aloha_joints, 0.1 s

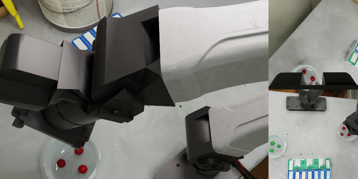R joints 49 59 42 -39 9 14, 164 167 109, 47 31 -82, 54 -84 0, 6. Camera -21 186 558, 34 -29 -89, -64 -76 0
[0.862, 1.029, 0.725, -0.685, 0.157, 0.243, 0.08]

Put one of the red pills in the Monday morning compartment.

[0.884, 1.184, 0.876, -0.867, 0.146, 0.406, 0.25]
